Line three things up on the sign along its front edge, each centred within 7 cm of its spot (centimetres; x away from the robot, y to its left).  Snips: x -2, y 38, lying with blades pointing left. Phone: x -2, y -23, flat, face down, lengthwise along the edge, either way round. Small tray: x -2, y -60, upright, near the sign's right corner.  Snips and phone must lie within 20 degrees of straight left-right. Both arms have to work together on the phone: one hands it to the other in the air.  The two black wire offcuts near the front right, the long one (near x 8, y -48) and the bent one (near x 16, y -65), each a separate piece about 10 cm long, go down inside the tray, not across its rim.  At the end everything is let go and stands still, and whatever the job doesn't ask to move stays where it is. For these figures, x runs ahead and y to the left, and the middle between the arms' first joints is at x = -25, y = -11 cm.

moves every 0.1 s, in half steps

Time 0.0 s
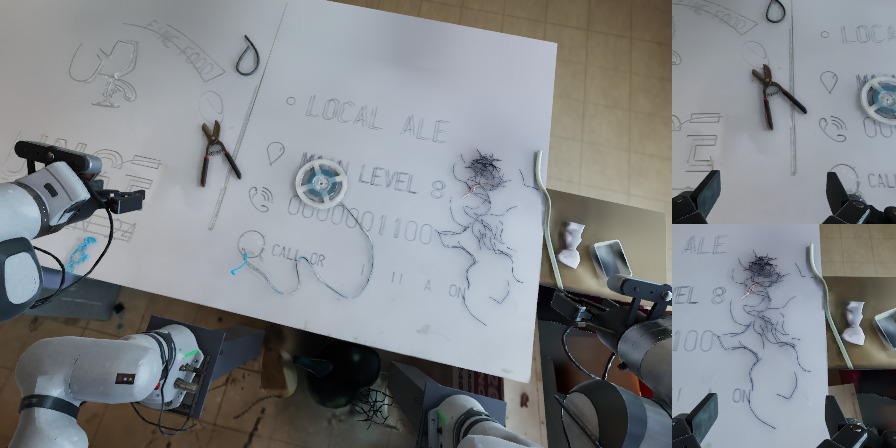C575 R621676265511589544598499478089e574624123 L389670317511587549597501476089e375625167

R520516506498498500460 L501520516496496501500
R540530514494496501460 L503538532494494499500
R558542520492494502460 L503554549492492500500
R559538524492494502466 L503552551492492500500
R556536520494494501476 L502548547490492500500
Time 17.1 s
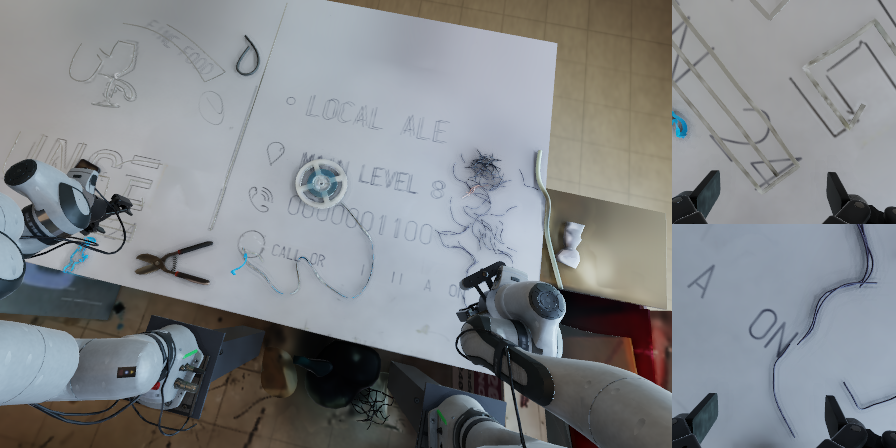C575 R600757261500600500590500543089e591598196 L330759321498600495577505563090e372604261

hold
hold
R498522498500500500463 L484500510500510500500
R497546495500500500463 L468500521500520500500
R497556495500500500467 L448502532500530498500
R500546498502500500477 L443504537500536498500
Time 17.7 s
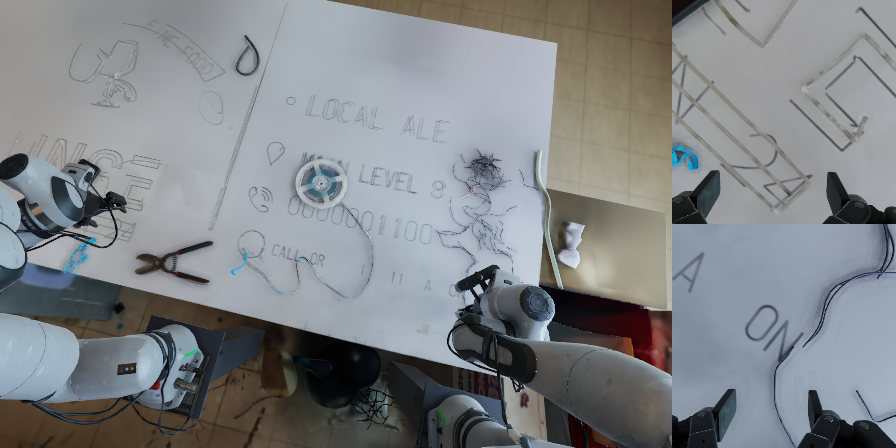C575 R599766260500600499590500543059e589601207 L322759326497600496587504549090e370606264

R498526502502500500488 L441502540502536498500
R500520500 L443502539502536498500
R500512500 L443502539502536498500
R500508502 L441502540500538498500
R500504500500500500460 L443502539500538498500
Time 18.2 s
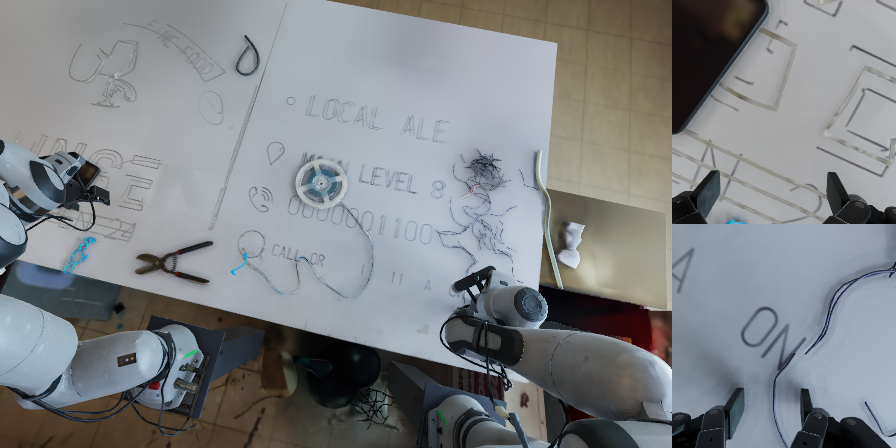C575 R599770260500600500590500543049e589603213 L307759335497600497599503516090e363612271

R500502500500500500460 L443502539501536496500
R500500500500500500460 L441502538502536498500
R502500500500500500463 L441502538502536498500
R502496498498500500474e501498494 L444502541500536498500
R500496498498500500484 L441500540500538498500
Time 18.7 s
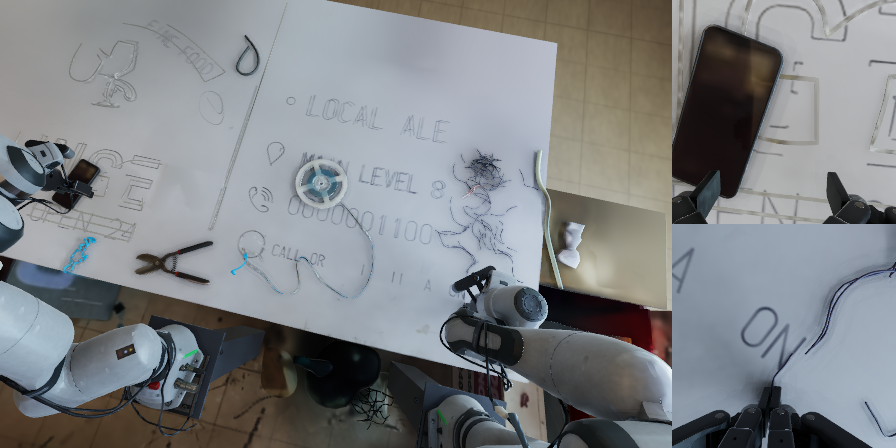C575 R599770260500600500590500543004e589603213 L292760345499600499598501482090e355619277

R500496500500500500495 L439502538500538498500
L441502538502536498500
R500472498 L448502534500532498500
R500444498 L455500530500528498500
R506426482497496503497 L477500515500514500500
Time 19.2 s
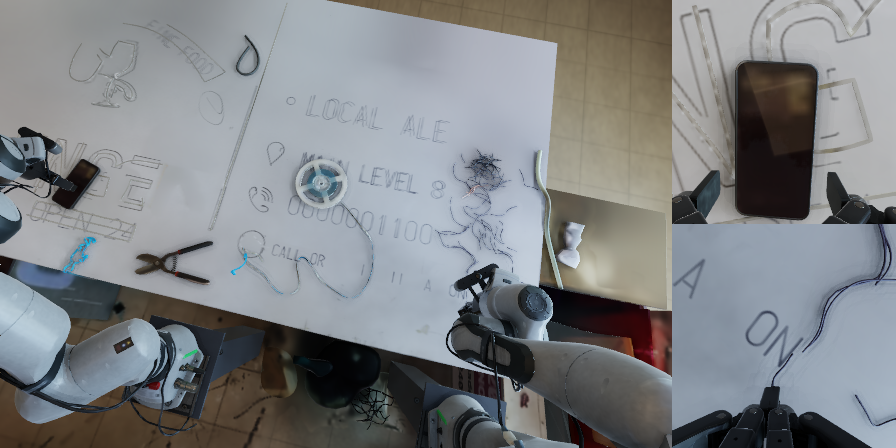C575 R599763260500600500590500544003e590600204 L279760354500600500590500456090e346627280

R519432465495492505497 L493500506
R533466454493488508497
R533490448493486508497
R537504443492486508497 L498496498
R537500445493484508497
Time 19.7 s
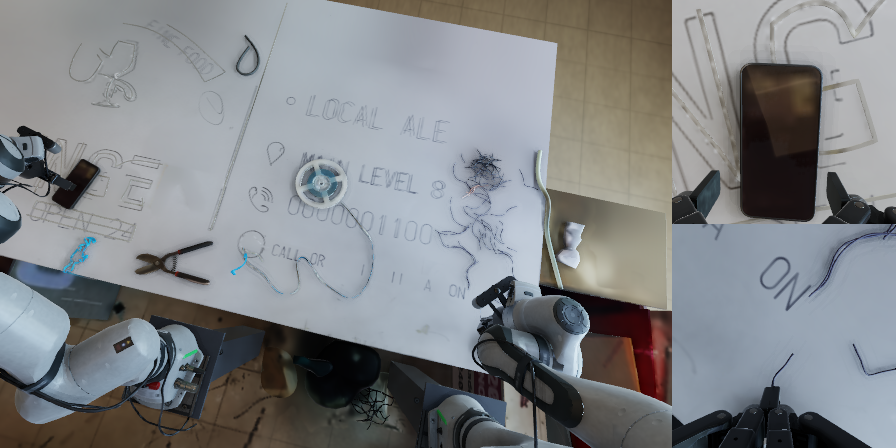C575 R607757248494600494584508553003e595597186 L279760354500600500589500455090e346627280

R535496445494484510497
R535498445494486510497
R519500467495492505497
R519498473497492503497
R516500472497490503497
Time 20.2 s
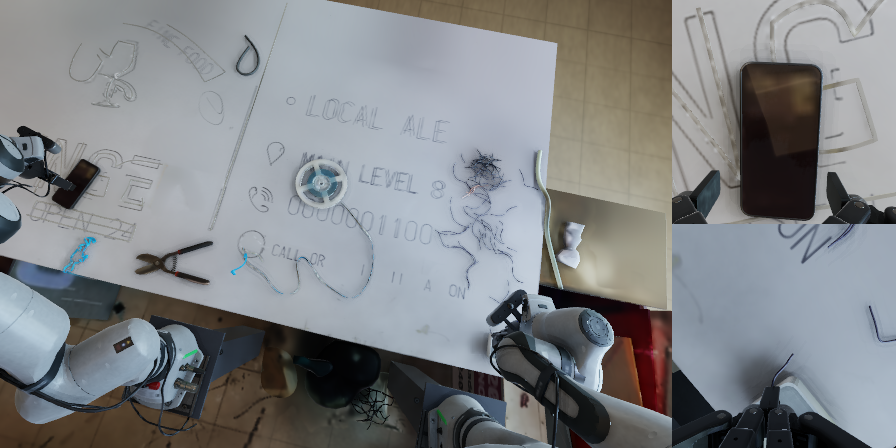C575 R613757238490599488578515561003e597597180 L279760354500600500589500455090e346627280

R523500464495492505497
R515498476497494505497
R509498484498494502497
R509498486498494502497
R510498481
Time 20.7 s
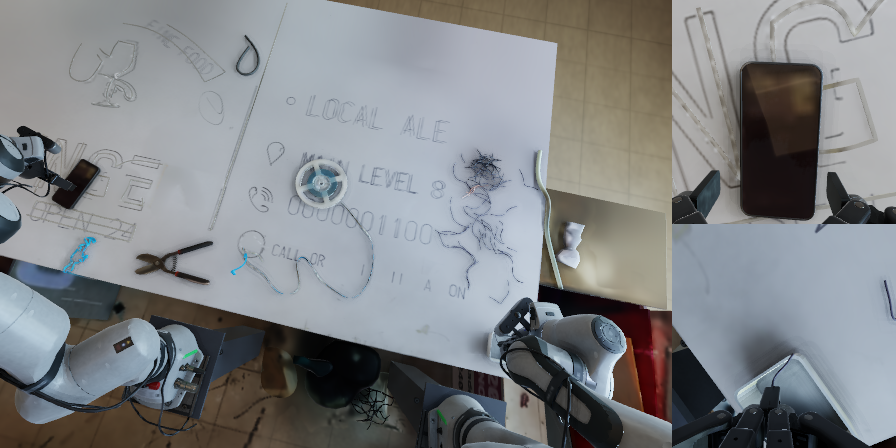C575 R617757233488598485574519564003e597598178 L279760354500600500589500455090e346627280

R509498484498496502497
R509498486498496502497
R507500486498496502497
R509498486498496502497
R506498490
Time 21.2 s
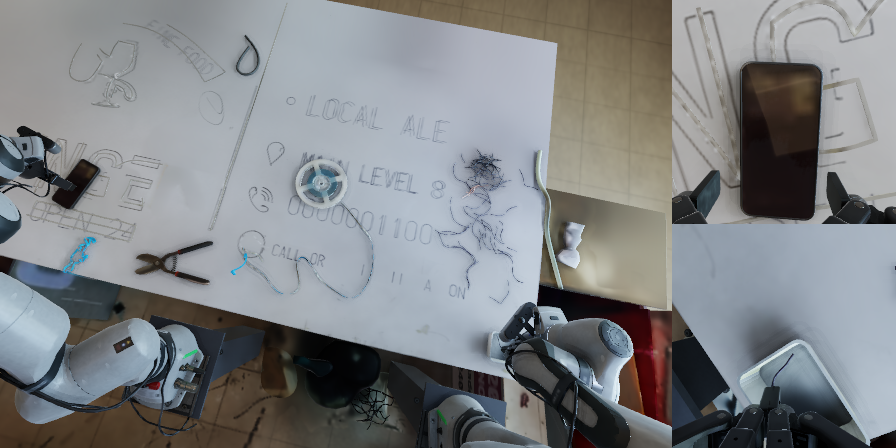C575 R619757230487598484572521566003e598598177 L279760354500600500589500455090e346627280

R503498495
hold
hold
hold
hold
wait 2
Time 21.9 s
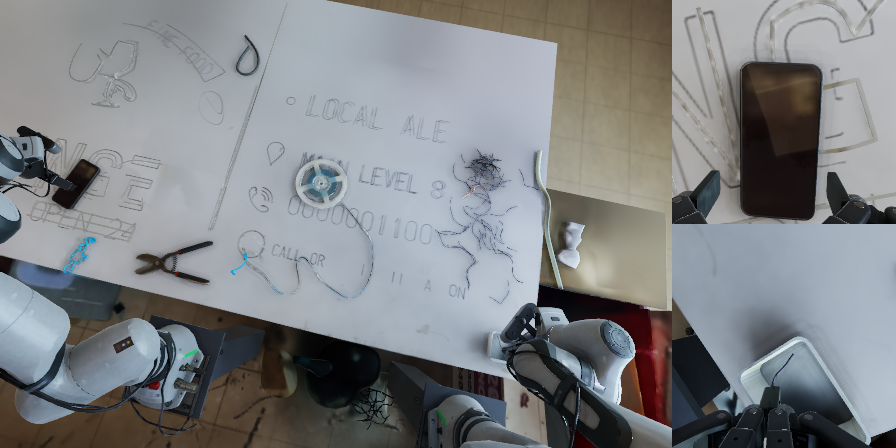C575 R619757229486598483572521567003e598598177 L279760354500600500589500455090e346627280

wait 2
R502516500
R504526499
R504530499
R502524502
R501518504
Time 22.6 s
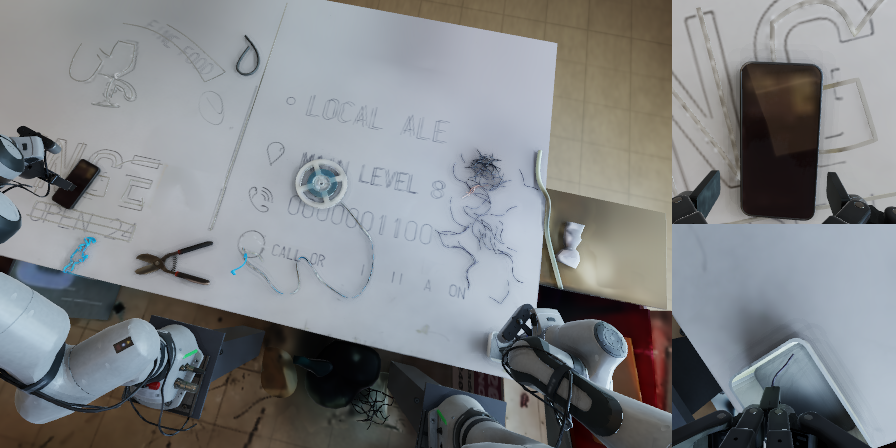C575 R619762229486598483572521566003e599598185 L279760354500600500589500455090e346627280

R502518502
R502514502
R502512502
R502514502
R502514502
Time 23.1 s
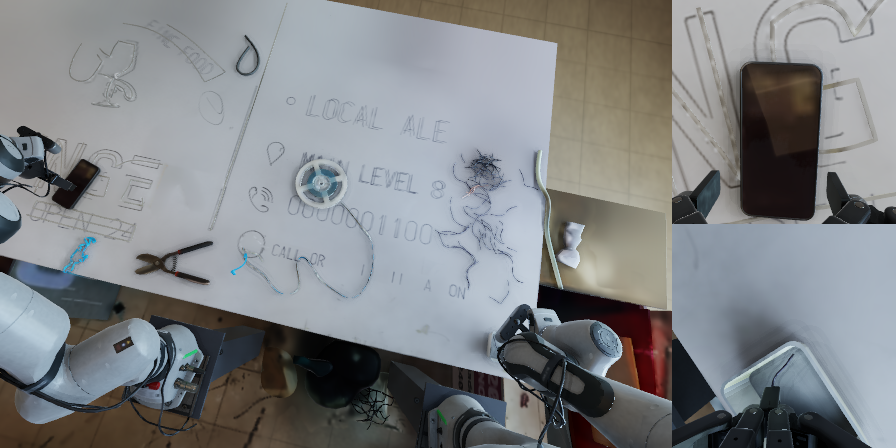C575 R619765229486598483572521566003e599598192 L279760354500600500589500455090e346627280

R502510502
R503504503500500500514
R502504502500500502509
R502504502500500500507
hold
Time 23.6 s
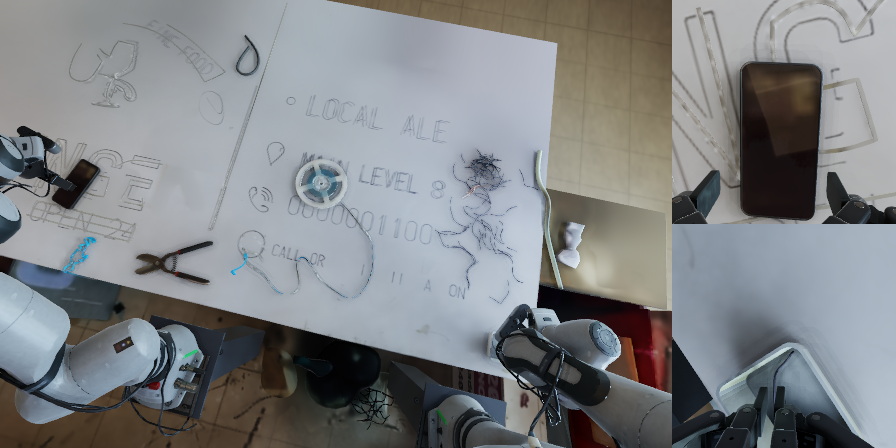C575 R620766229486598484571522566012e599599194 L279760354500600500589500455090e346627280

hold
hold
hold
R506472507
R509444514500502500500
R516444535502518498540
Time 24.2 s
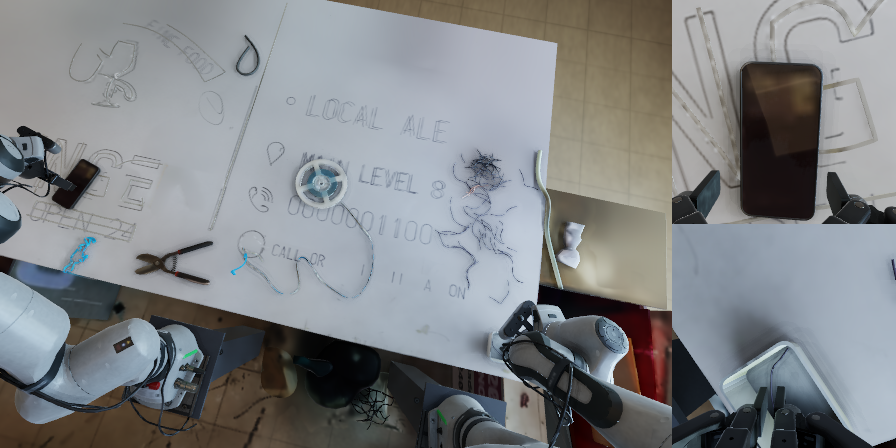C575 R621759232486598485574521564014e599598187 L279760354500600500589500455090e346627280

R517470549503530495540
R516502564500532492540
R515506568502534491537
R519504566504534491527
R516504562504534491517
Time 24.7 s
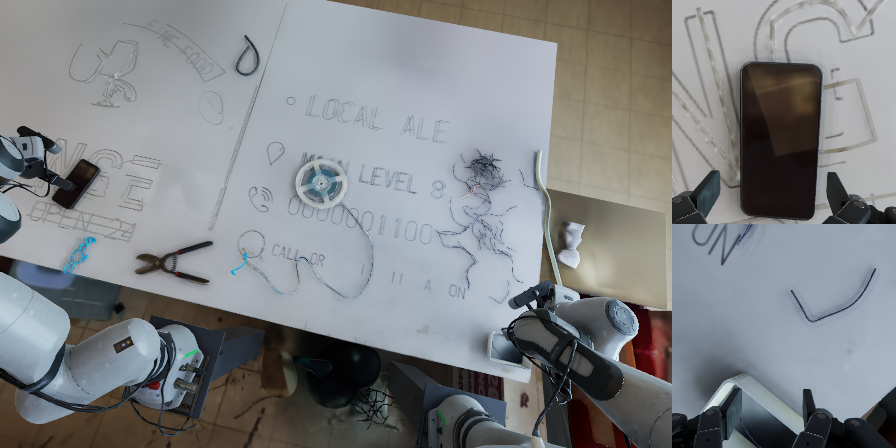C575 R626758247490599491591513539059e598598193 L279760354500600500589500455090e346627280

R514504564502534491507
R517504566503534493500
R519504566505536493500
R517504560505534493500
R508502537503520495500
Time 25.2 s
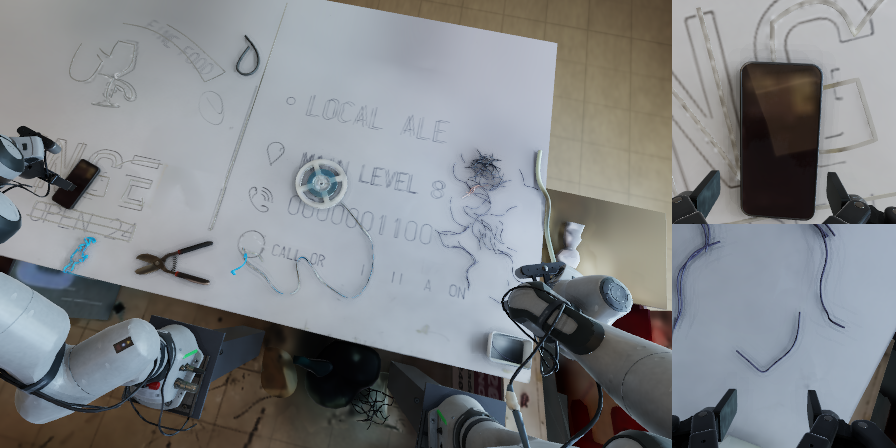C575 R630759263495600497599505510063e596601206 L279760354500600500589500455090e346627280

R507502531501516496500
R509500531501518496500
R510502535501516496500
R506502529502514498500
R505502513502510500500
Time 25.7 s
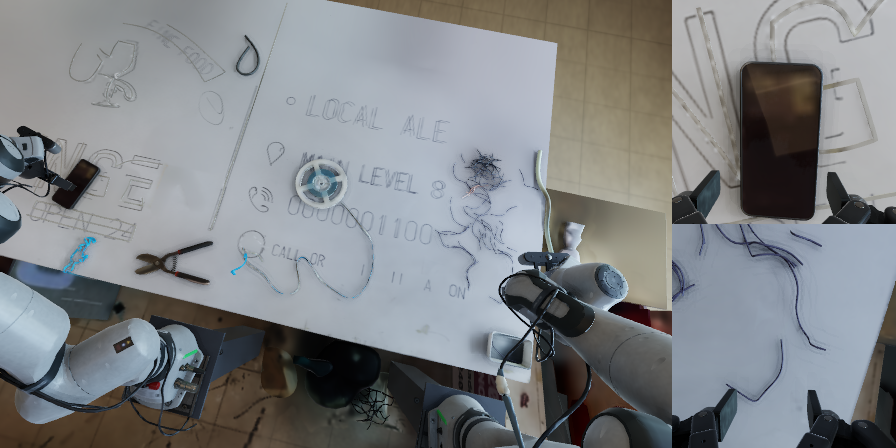C575 R632759270498600499600502497063e594602211 L279760354500600500589500455090e346627280

R503500512502508498500
R503502514500508498500
R504500518500506498500
R505502515500506498500
R503500514502508500500
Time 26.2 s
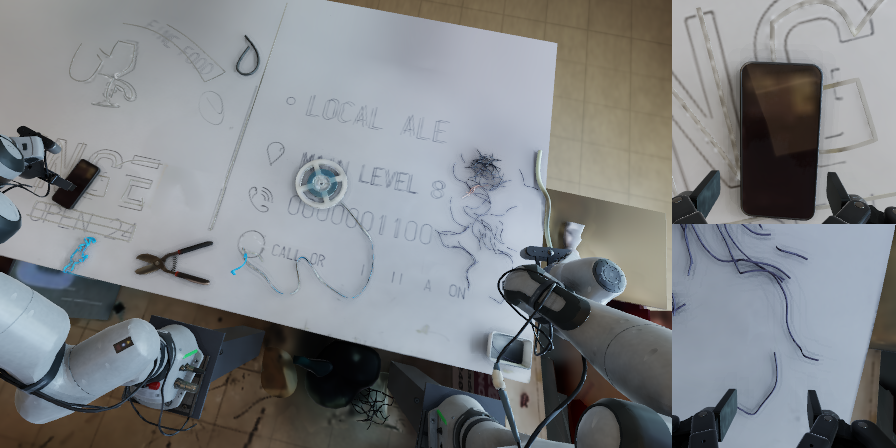C575 R633759273500600499600500490063e594603213 L279760354500600500589500455090e346627280

R503500512502508500500
R504500509
hold
hold
hold
hold
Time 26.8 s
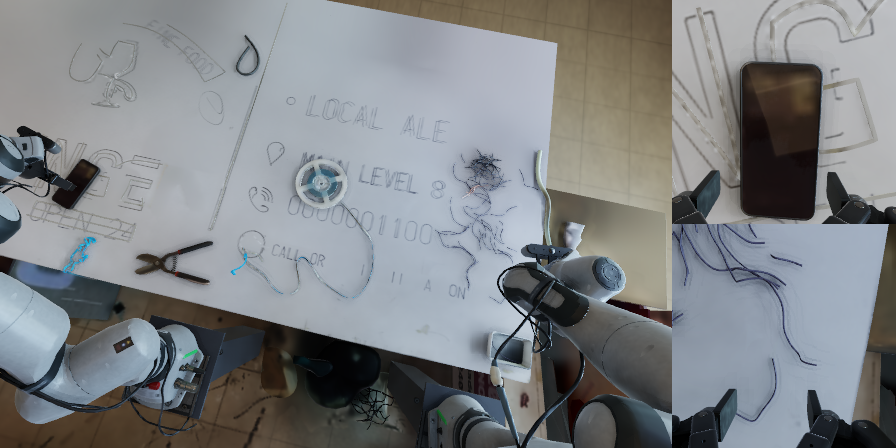C575 R633759275500600500599500487063e593604215 L279760354500600500589500455090e346628281

R497520497500500500489 L501524496
R499540494500502500489 L502546491500502500500
R501546496500502498493 L499556494
R502536502 L498548500
R499518504 L499526504
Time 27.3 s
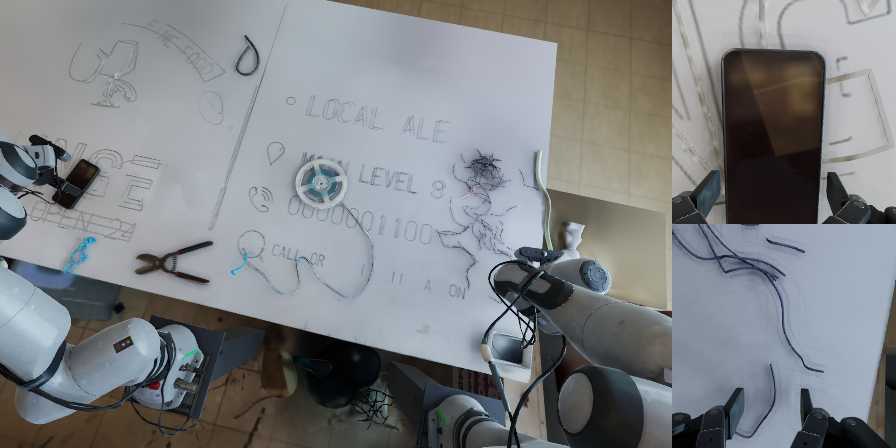C575 R633768274500600499599500486051e593607222 L279770352500600499589500454090e344631283

R502514500 L499520504
R502510500 L499514504
R500508502 L498510502
R500504502500498500460 L498506502502502498460
R502502502500498500460 L498504502500502498460
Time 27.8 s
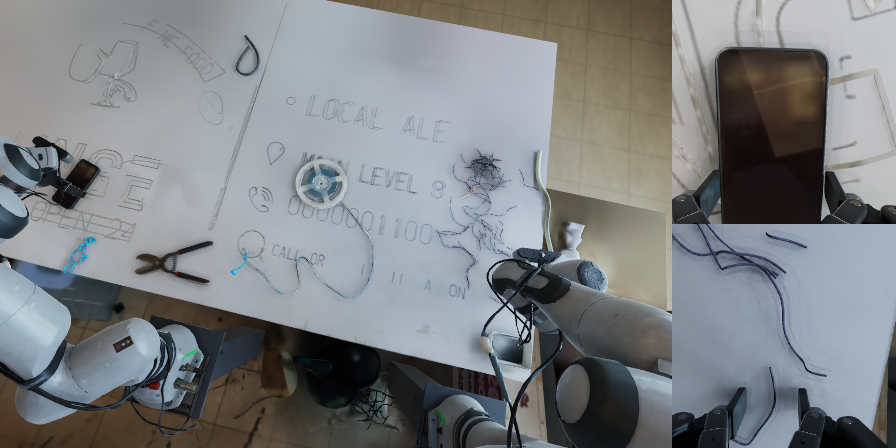C575 R633770274500600499599500487042e594609224 L279772352500600500589500454084e343633284

R502500502500500500460 L498504502500500498460
R502500500500500500463 L500504502500500500460
R500500500500500500474 L500504502500500500460
R500500500500500500484 L500504502500500500460
R500500500500500500494 L500504502
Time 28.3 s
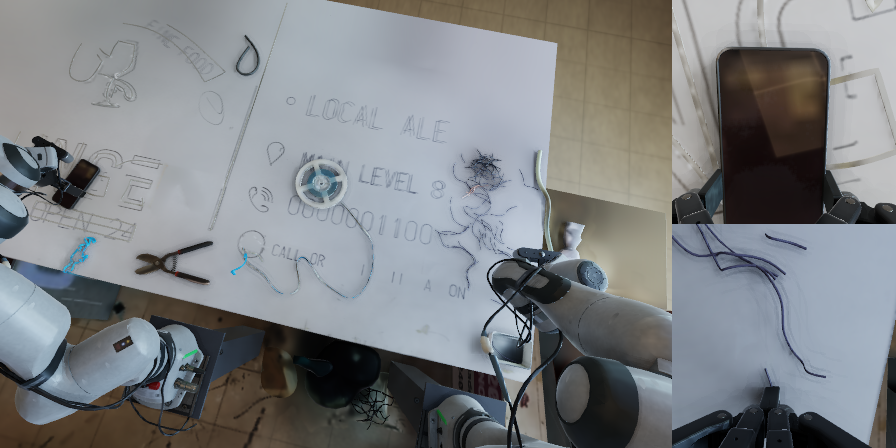C575 R633770274500600499599500487003e594608223 L279772352500600500589500454082e343632283

L500504502
R500470500 L506474501
R500440500 L514444499502500498490
R496424480498506502498 L539436491500502492490
R497434458497512503498 L559448481499502488490
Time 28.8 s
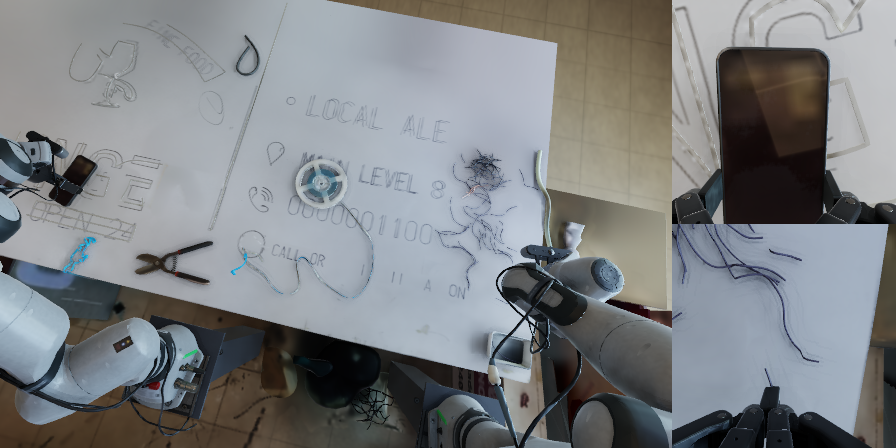C575 R633759272499600499599501484003e594603213 L284763352504600499588497453082e346627280

R500468436492518502498 L571478480501504485490
R496490433491522504498 L568486485503504487490
R495504431491522504498 L566480483503504487490
R498502435493522504498 L567478481501502485490
R497498433493524504498 L570480483501502485490
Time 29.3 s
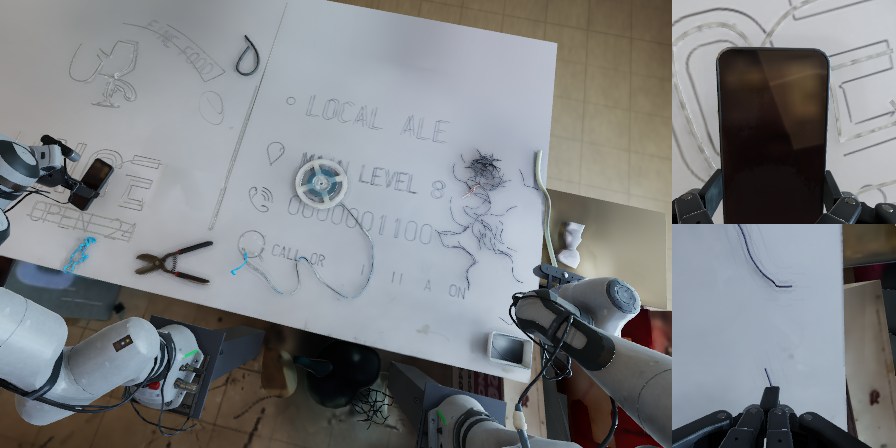C575 R632757256495600492593502464003e598599200 L302761348516599500586486451082e349620275

R497496431491524504498 L568480485501504487490
R497498431491522504498 L568480483503504487490
R496498433493522504498 L569480481501504485490
R496500437495520503498 L562480482501502487490
R497500447494516501498 L553482488502502489490
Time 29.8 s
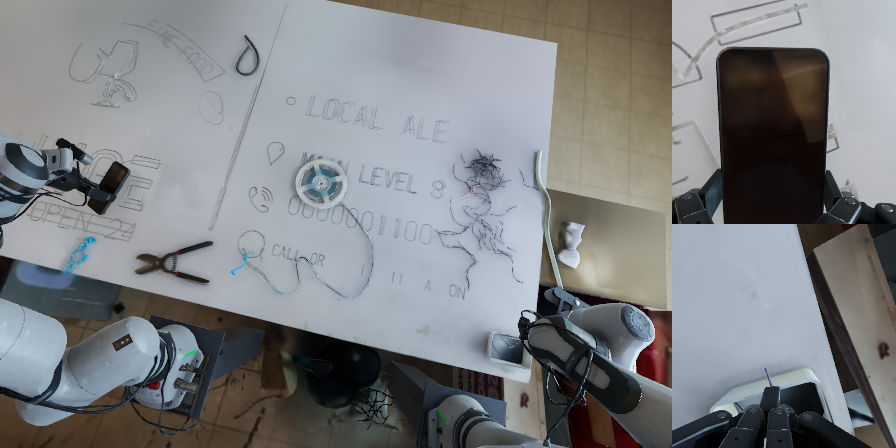C575 R632757239490599486584501446003e600598188 L319758344526596499582477448082e353615271

R497500460494514501498 L543484491502502491490
R497498478496508501498 L523490493
R498498482498504502498 L517490494501500496490
R497500484498506502498 L519490494501502496490
R498500480498506502498 L523488493501502496490
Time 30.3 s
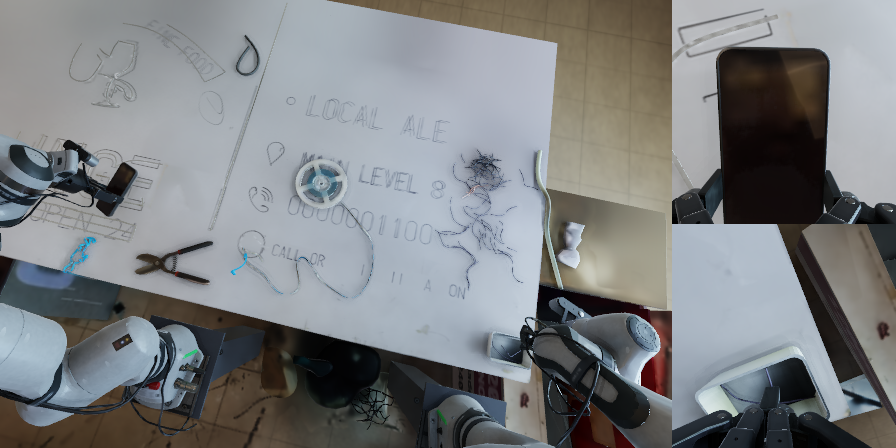C575 R632757233487598484580501440003e601598184 L326757343531595499580474447082e354613269

R497500484498504500498 L518488496501500496490
R497498486498504500498 L516488497
R497500488 L515490495501502496490
R497498488498504500498 L517490494
R497500486 L515490495
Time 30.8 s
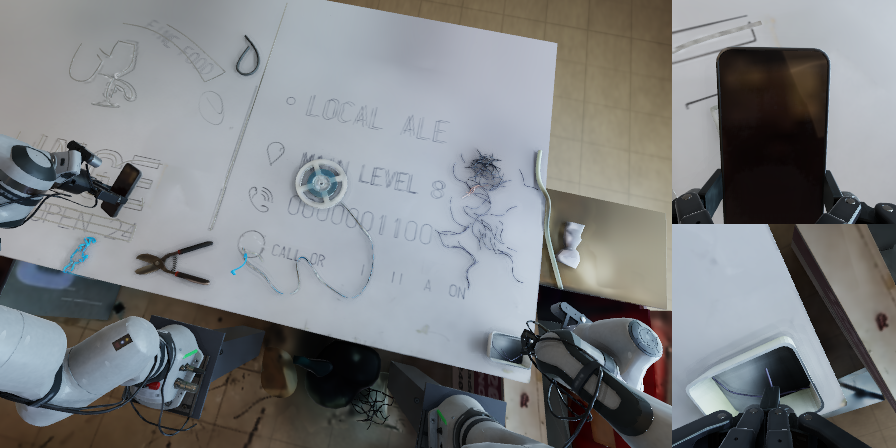C575 R632757230486598483578500437003e601598183 L330756342533594499579472446082e355612268

R498498492 L509490496
L504490499
L500492500
L500494500
L500494500
L500494500
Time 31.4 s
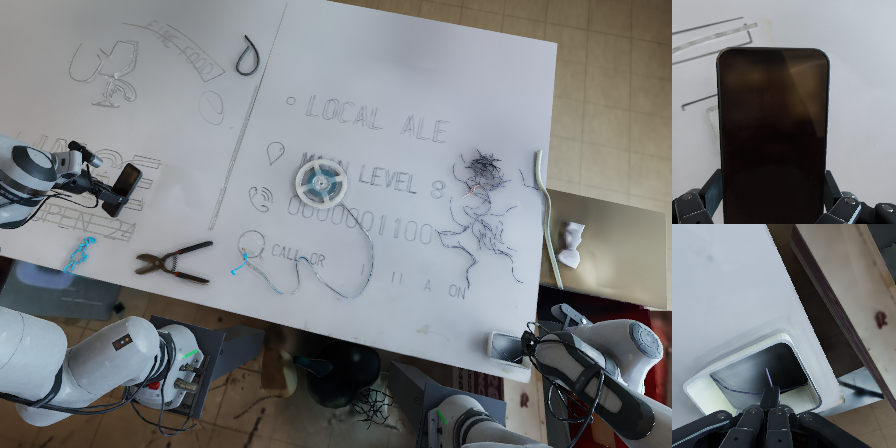C575 R632757229486598483578500437003e601598182 L330756342533594499579472446082e356612268

L500494500
L502496498
hold
hold
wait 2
R498512500500508500498 L525496494501500494490
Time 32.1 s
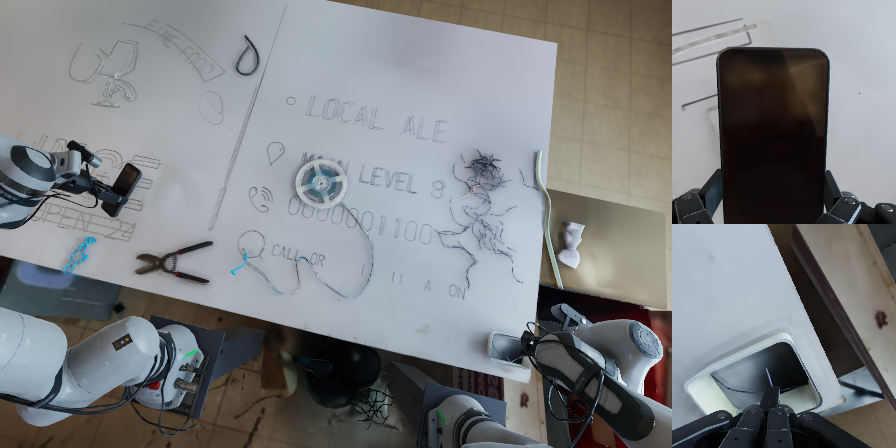C575 R631757229486598483577500436003e601598183 L331755341534594499579471446082e356611267

R496524501500514498498 L551492489501502487490
R498538502500508498498 L568488485501504485490
R500542502 L568486485501504487490
R505532503 L568488485501504487490
R506524501 L568488485501502487490
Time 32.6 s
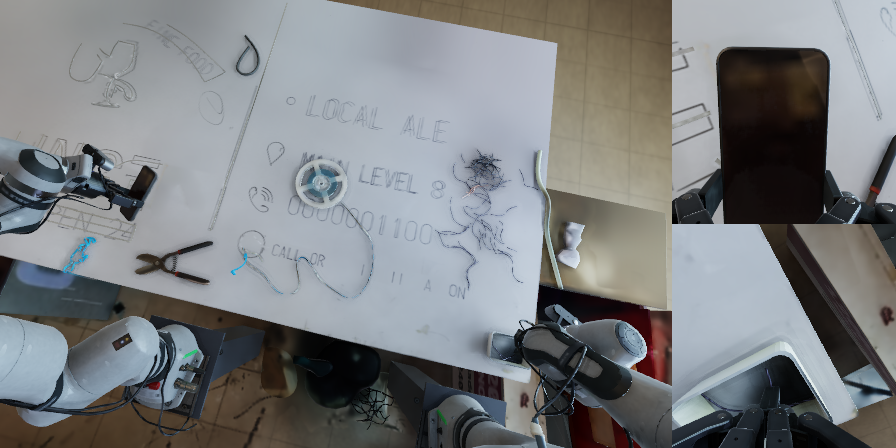C575 R631765229486598483574499432003e601599196 L348752338545589499573462444082e360608264

R502512502 L568490485501502487490
R502510500 L568488485501504487490
R502506502500500500514 L568488485501504487490
R502506502500500500509 L568488485499502488490
R502504502500500500507 L568488485501502487490
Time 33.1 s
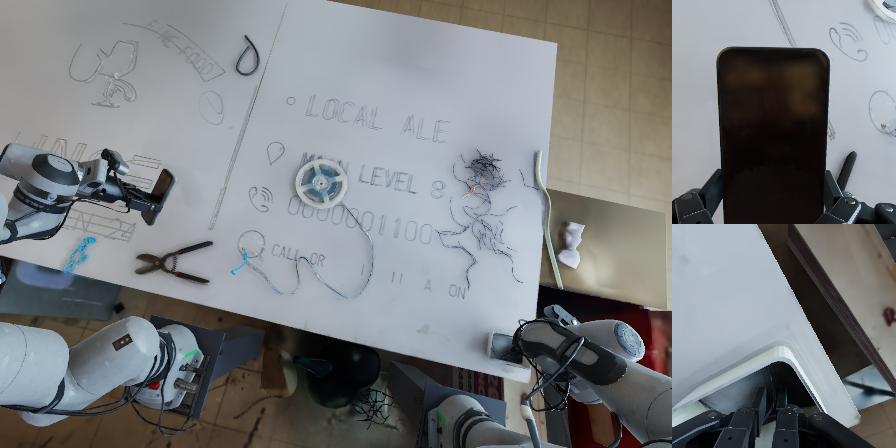C575 R631766229485598484573500432014e601600199 L366749334555583498567454441082e364606261

L568488485501504487490
R504472507 L566488485501504487490
R507442513502498500500 L567488487499502488490
R502446510 L541494493500500492490
R481466515508496508540 L543494491500502492490
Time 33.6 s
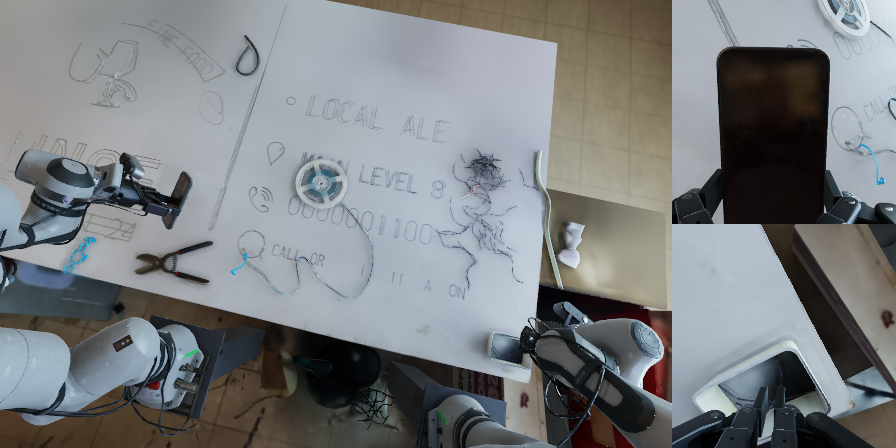C575 R631757231485598486574502433013e602598182 L381746331563578497561448440082e367604259

R455482528513490512540 L553490488502504489490
R463484529512494508540 L545492490500502492490
R464482522514494509540 L543492491501500494490
R459486526515490513540 L550492487500502490490
R440480542520490516540 L572490482501504485490
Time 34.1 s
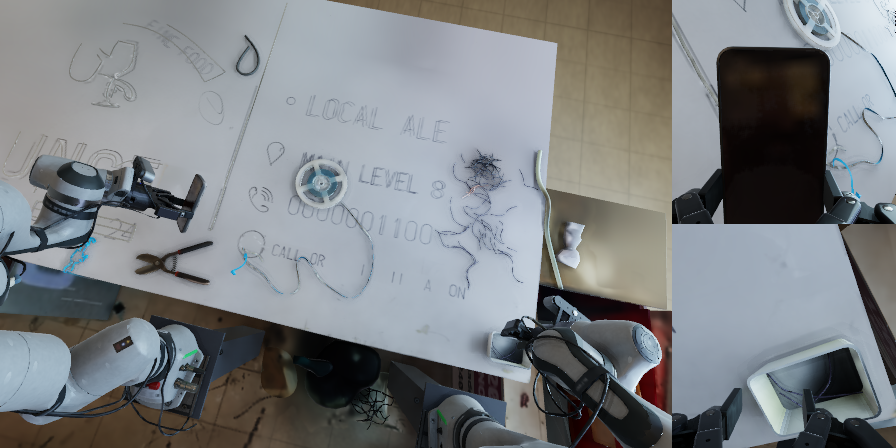C575 R620753239476597496579517441060e602599174 L394744327570571495554443438082e370603258

R441480540520490516534 L571488486501504487490
R442482535522490516524 L567486487499502488490
R441482540522490516515 L568488485499502488490
R441482540522490516505 L570490484501504487490
R441480540520488516500 L568490483501504487490
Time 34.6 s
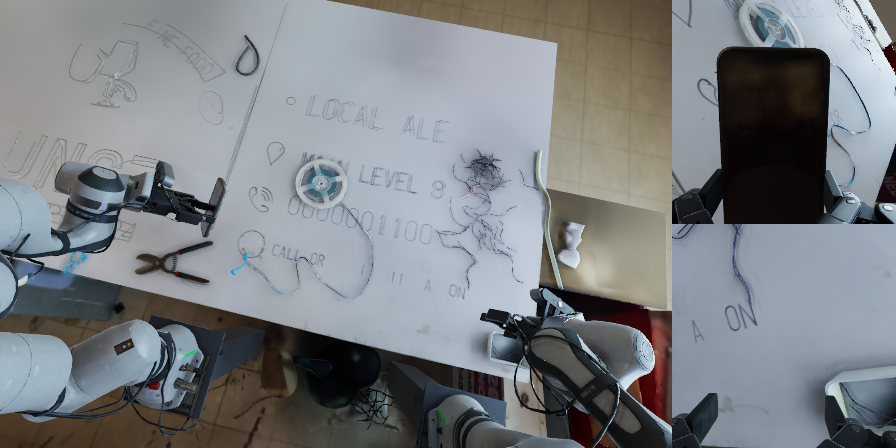C575 R605748249463592511580538454089e608602164 L412741323578562493544438436082e373603257

R443480539520488516500 L566488485499502488490
R443480539522490516500 L568488485499502488490
R443482539522490516500 L570488484501504485490
R443482537522490516500 L568488485501504485490
R445480539520490514500 L566490485501502487490
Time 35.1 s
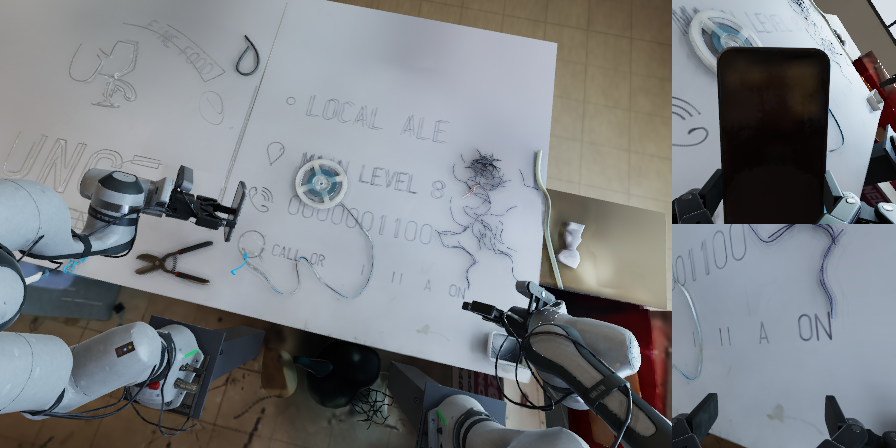C575 R590743259449583522578556471089e618606161 L429737320585552491535433434082e376603258

R445480541520490514500 L568492485499502488490
R443480539520490516500 L572490484499502488490
R444480541522490516500 L569490487499504486490
R445480541522490516500 L569490487501504485490
R445482541520490514500 L568490485501504485490
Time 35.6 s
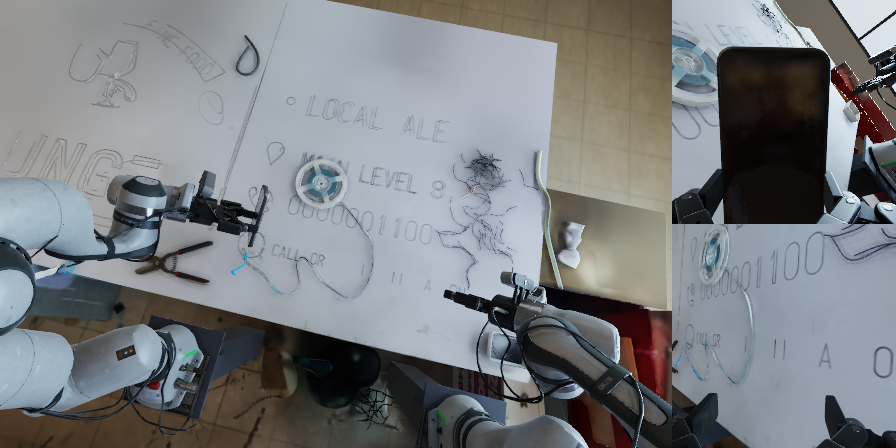C575 R575737268436571530572569490089e634615163 L447734316590542489524430433082e379604260

R445482541520490516500 L569490487499502488490
R445480541522490516500 L568490485499502488490
R447482540522490516500 L571490486501504487490
R447482540520490514500 L571492486501504485490
R445482541520490514500 L569492487499502486490
